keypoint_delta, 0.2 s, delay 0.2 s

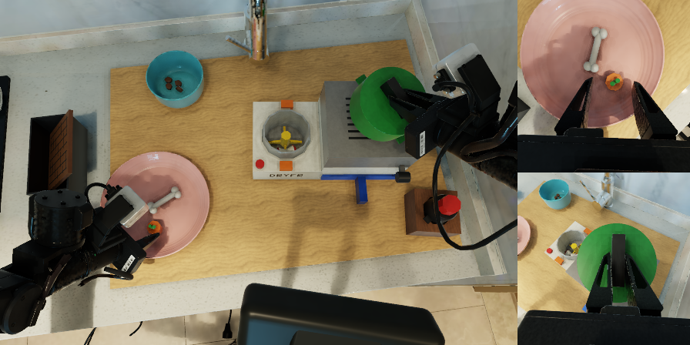R 199 464 249, -47 52 71, 83 -1 56, 14. L -197 633 99, 40 80 44, 73 2 -68, 42. Camera 702, 0 95 30, 100 0 0

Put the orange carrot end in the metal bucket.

R500500500512500508489500492 L505513501502502494496502500
